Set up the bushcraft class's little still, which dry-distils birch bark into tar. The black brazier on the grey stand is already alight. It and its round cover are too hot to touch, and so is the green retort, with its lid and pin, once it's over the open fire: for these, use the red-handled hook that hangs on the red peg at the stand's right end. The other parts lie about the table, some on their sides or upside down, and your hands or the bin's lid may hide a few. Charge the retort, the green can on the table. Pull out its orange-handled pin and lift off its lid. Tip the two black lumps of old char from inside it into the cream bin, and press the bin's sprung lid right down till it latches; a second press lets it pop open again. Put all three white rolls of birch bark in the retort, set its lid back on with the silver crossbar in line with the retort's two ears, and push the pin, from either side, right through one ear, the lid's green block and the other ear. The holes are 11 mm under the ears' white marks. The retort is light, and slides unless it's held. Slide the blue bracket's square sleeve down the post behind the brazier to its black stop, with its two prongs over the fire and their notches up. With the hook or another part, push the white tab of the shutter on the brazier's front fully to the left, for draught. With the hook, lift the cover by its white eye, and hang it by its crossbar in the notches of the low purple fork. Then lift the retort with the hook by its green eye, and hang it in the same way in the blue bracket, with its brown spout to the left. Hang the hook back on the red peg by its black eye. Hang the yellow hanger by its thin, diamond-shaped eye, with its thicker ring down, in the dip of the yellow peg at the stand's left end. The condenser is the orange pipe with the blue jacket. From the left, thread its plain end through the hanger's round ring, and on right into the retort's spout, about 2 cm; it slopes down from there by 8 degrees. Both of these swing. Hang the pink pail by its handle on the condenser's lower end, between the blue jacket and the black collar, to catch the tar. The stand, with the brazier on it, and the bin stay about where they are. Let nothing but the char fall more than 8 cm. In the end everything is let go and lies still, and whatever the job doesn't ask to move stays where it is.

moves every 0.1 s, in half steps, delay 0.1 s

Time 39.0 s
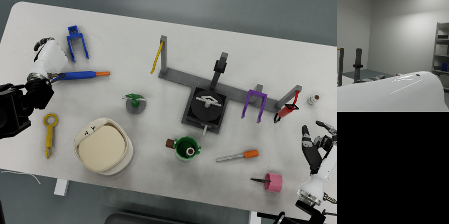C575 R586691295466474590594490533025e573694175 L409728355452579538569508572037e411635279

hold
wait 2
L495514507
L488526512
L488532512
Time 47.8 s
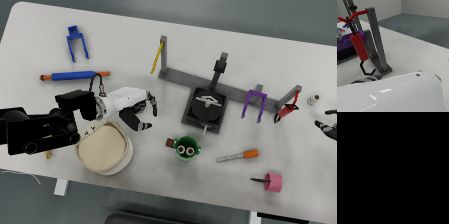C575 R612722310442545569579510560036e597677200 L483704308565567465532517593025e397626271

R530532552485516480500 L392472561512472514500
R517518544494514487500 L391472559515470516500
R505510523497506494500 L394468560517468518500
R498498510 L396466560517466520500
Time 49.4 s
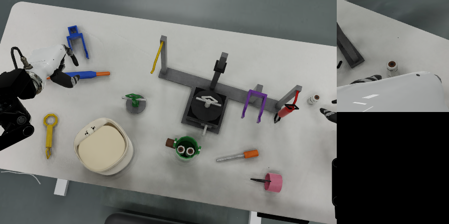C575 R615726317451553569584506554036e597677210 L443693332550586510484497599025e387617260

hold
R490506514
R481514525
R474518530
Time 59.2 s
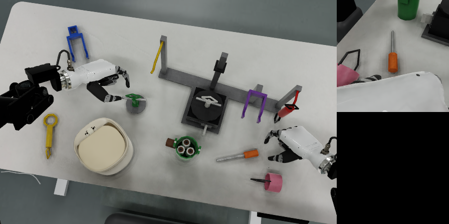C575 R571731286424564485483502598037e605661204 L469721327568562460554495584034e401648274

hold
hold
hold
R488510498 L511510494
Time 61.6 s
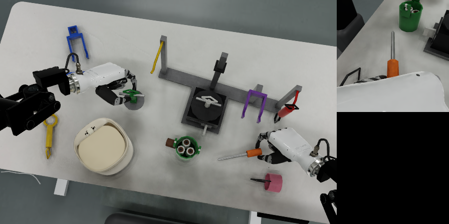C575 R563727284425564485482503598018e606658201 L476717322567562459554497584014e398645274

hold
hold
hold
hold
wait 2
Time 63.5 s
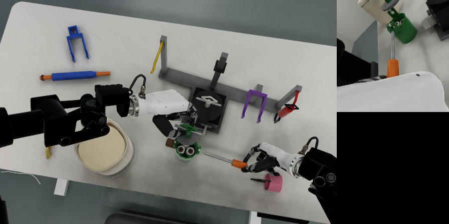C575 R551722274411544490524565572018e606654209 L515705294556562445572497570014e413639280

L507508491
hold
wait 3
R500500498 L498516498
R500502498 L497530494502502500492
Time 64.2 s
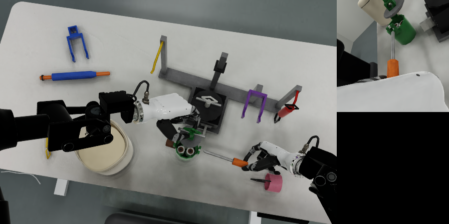C575 R551722274411545491525565572018e606653210 L516706293556562446571497570014e414640280

L493528483
Re501476510 L493518477
Re502470512 L490510473
R502484514 L488508473
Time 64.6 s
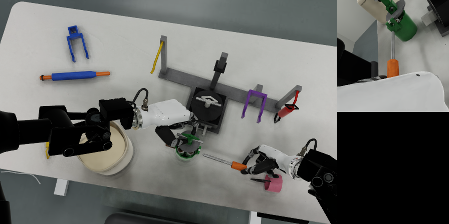C575 R551723274411545490525565572018e606651210 L514711289555563445572497569014e414643280

R498496502 L494508485
R499502496 L497510496
Re500474512 L500510500
Re500472512 L500512498
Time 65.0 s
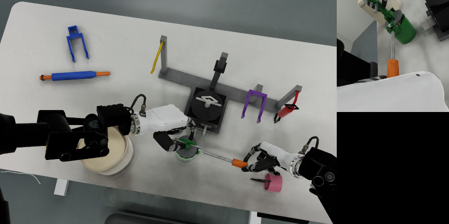C575 R551723273411544490524566571018e606649211 L513713287555563445572497569014e413644280

R502488514 L500512498
L500512500
R499504496 L500506500
R499504496
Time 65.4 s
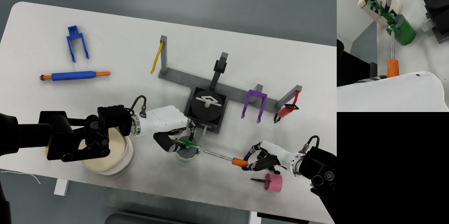C575 R551723274411545490525565572018e606647212 L514714287556563445572497569014e414644280

hold
hold
hold
hold
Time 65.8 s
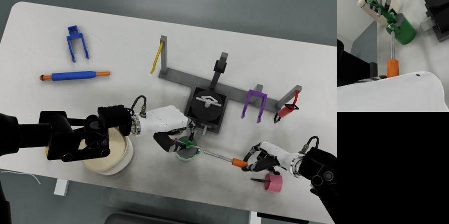C575 R551723274411545490525565572018e606647212 L514714287556563445572497569014e414645280

hold
R498500500498498500490
R494500499
R492502501
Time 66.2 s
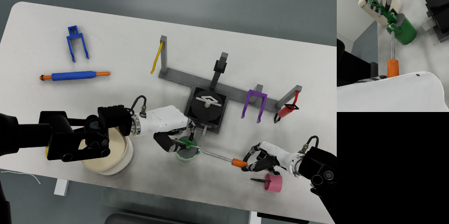C575 R550722274411544490524565572018e606646213 L514714287556563445572497569014e414645280

R490502501
R488500502e498484514
R490500501e498478514
R492488513
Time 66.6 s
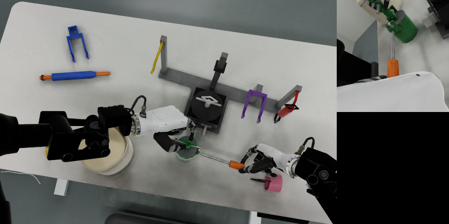C575 R548723274411544490524566571018e606645214 L514714287556563445572497569014e414645280

R493494507
R492500501
R492500501
R490500501e496486513
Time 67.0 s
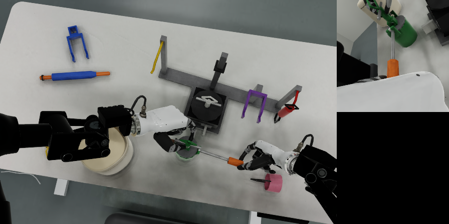C575 R548722275411544490524565572018e605644216 L514714287556563445572497569014e414645280

R488500502e496482517
R487492510504498501490
R487496508
R487498506
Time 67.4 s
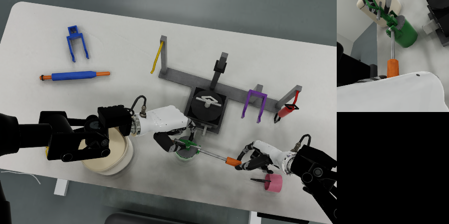C575 R546723275411544490524565572018e605642218 L514714287556563445572497569014e414645280

R488498504500498498490
R488498504e493484519
R487496506e493480519
R487490510502498502490
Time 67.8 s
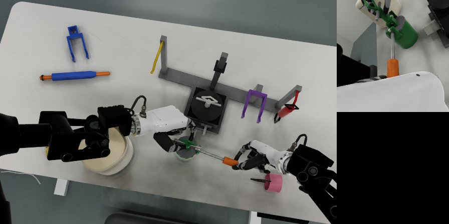C575 R544723275411545489525566571018e604641220 L514714287556563445572497569014e414645280

R487494508
R487498506500500500490
R487498506499500496490
R489498506e491482522
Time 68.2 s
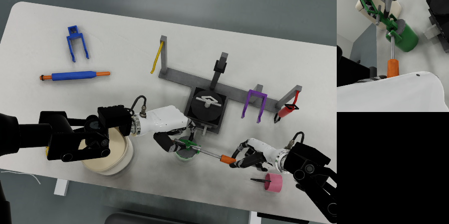C575 R542723276411545490526566571018e603640222 L514714287556563445572497569014e414645280

R489498506e491480520
R489492510504496501490
R489494508
R489496506500500500490
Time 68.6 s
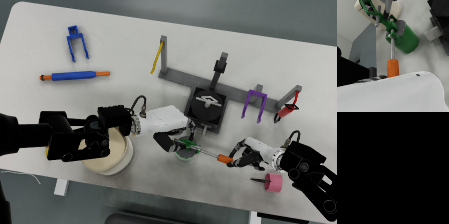C575 R541723277412545489525565572018e602638225 L514714287556563445572497569014e414645280

R487498506
R487498506500498498490e487482522
R489498506e487478522
R491490509504496501490
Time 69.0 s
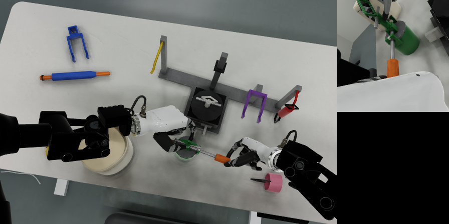C575 R539723277412546489526566571018e601637227 L514714287556563445572497569014e414645280

R491492507
R491496505500498500490
R489496506499500496490
R487496506e485482522
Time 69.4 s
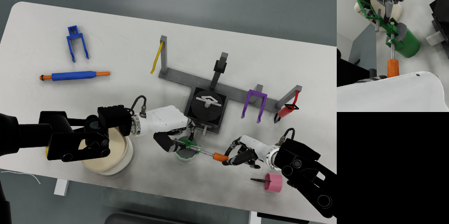C575 R538722278412547489526565571018e600635229 L514714287556563445572497569014e414645280

R487498506e485480520
R487494510502496502490
R489496506
R489496506500498500490
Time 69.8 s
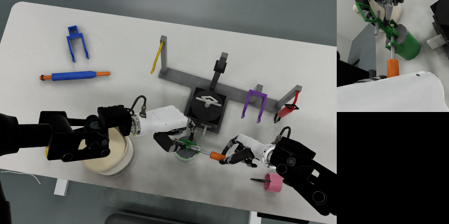C575 R536722279412547488525565571018e598633232 L514714287556563445572497569014e414645280

R487498506
R487498506500498498490e483484521
R489498506e483480521
R487492508
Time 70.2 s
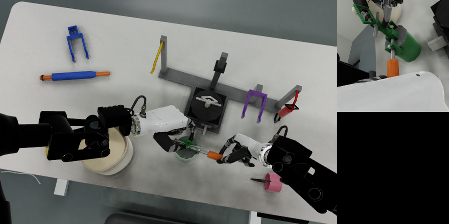C575 R534722279413547488526566571018e596632234 L514714287556563445572497569014e414645280

R489496506
R489498506
R489498506
R489498506e484486515
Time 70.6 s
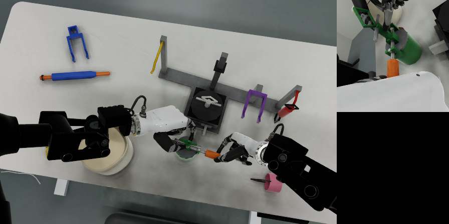C575 R532722280413548488526565571018e594631236 L514714287556563445572497569014e414645280

R489498506e482482517
R487494508
R489496506
R489498506
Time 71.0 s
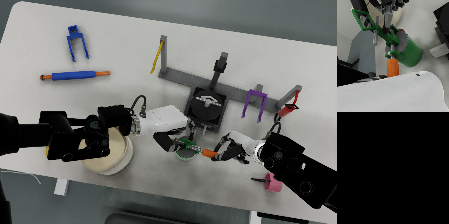C575 R530722280413548487526566571018e592629238 L514714287556563445572497569014e414645280

R487498508
R491496505500498500490
R495498505e489488510
R496498503e491488507
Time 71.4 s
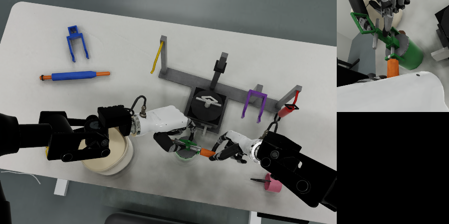C575 R529722281413547487525566571018e591629239 L514714287556563445572497569014e414645280

R497496505
R498498502
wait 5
R498498502500500500527 L500500500500500500528
R498498502500500500527 L500500500500500500528
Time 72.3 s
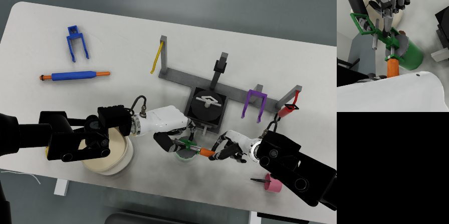C575 R529722282413548487525565571025e590628240 L513715287555563445572497569022e414645280

R500498500500500500513 L500500500500500500515
R503504495500500500505 L504494501502500498505
R504504497 L504494501
R504504497 L502496502
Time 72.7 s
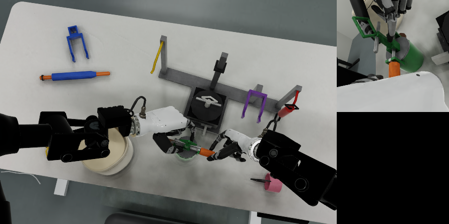C575 R529721282413547487524565572032e591627239 L513715287555563445572497569030e413644280

L502496502
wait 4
R517500504 L495480505
R533498507 L491462507
R552500512 L484450515
